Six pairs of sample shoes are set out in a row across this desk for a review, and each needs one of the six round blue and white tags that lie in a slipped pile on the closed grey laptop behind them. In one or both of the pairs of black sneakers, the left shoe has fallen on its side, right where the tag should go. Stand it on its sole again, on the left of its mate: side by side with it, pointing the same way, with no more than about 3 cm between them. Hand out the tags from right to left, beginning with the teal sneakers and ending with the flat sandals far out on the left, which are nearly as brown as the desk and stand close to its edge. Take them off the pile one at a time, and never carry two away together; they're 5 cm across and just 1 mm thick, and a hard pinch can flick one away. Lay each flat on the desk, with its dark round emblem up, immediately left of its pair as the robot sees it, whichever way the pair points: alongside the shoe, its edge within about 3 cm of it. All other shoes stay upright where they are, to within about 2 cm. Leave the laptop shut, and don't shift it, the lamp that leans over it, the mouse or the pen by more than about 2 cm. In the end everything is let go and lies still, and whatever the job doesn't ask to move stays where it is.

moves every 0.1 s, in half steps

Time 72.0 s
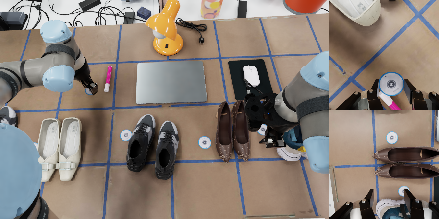C564 R567652303500600500502500600057 L413685364496600498427498569048

L273480463498526506500
L273478463498526506500
L273476463498526506500
L273476463498526504500
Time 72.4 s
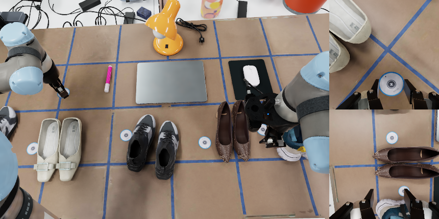C564 R567652303500600500502500600057 L385682360493600498435497576048

L273476463496528504500
L273474463496528504500
L273472465498528504500
L273472465498526506500
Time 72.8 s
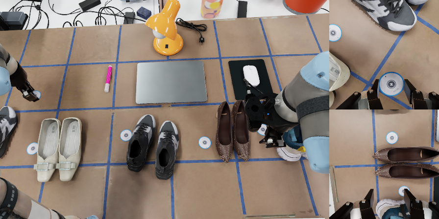C564 R567652303500600500502500600057 L358679356491600498445497583048

L273476463498526504500
L271476463498526506500
L271478463496526504500
L271478463496526504500
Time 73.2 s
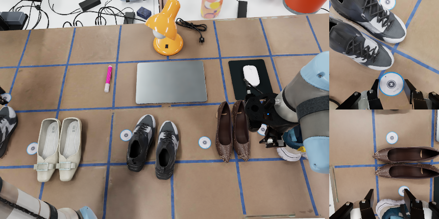C564 R567652303500600500502500600057 L331676351489599498454496589048

L271478463496526504500
L271480463498526504500
L271482463498526504500
L271484463498526504500
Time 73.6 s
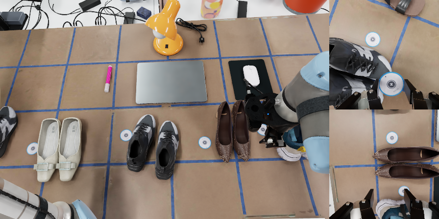C564 R567652303500600500502500600057 L303673347487599498464497593048

L271486463498526504500
L271488463498526504500
L271494465498526504500
L271496465498526504500
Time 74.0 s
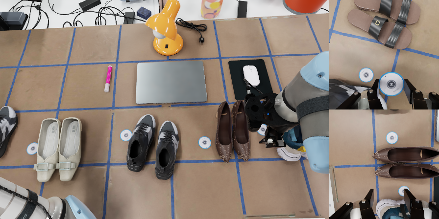C564 R567652303500600500502500600057 L275671343485599499475497597048

L271504463496526504500
L271508463496526506500
L273520463496526506500
L273528463498528504500
